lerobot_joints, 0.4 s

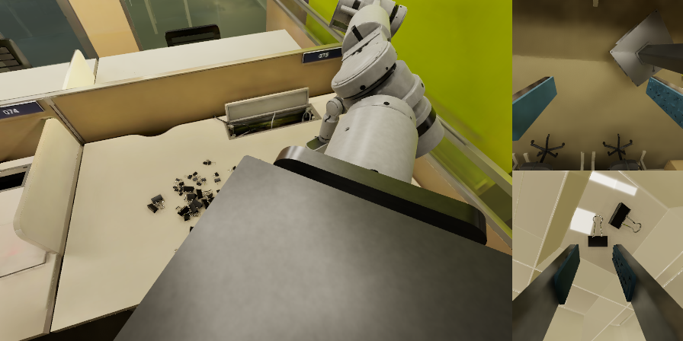R joints -49 10 -30 -74 124 14 0, 101 -723 49, 0 0 -100, -49 -87 0, 34. L joints -142 -67 123 -107 -64 131 -15, 414 411 400, -4 -5 -100, -66 -74 6, 94. Torso joints 425. Base. Head -63 52. Camera 28 -58 861, 29 -53 -80, -89 -46 -2
{"right_j1.pos": -49.1, "right_j2.pos": 10.5, "right_j3.pos": -30.0, "right_j4.pos": -74.3, "right_j5.pos": 123.7, "right_j6.pos": 13.5, "right_j7.pos": 0.2, "right_grip.pos": 37, "left_j1.pos": -142.4, "left_j2.pos": -66.7, "left_j3.pos": 123.4, "left_j4.pos": -107.4, "left_j5.pos": -63.9, "left_j6.pos": 131.1, "left_j7.pos": -15.4, "left_grip.pos": 100, "t1.pos": 424.7, "forward.pos": 0.0, "left.pos": 0.0, "turn_left.pos": 0.0, "pan.pos": -63.0, "tilt.pos": 51.9}

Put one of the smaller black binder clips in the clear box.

{"right_j1.pos": -42.3, "right_j2.pos": 7.0, "right_j3.pos": -32.6, "right_j4.pos": -77.3, "right_j5.pos": 116.2, "right_j6.pos": 17.0, "right_j7.pos": 6.0, "right_grip.pos": 35, "left_j1.pos": -142.4, "left_j2.pos": -66.7, "left_j3.pos": 123.4, "left_j4.pos": -107.4, "left_j5.pos": -63.9, "left_j6.pos": 131.1, "left_j7.pos": -15.4, "left_grip.pos": 100, "t1.pos": 424.7, "forward.pos": 0.0, "left.pos": 0.0, "turn_left.pos": 0.0, "pan.pos": -63.0, "tilt.pos": 51.9}
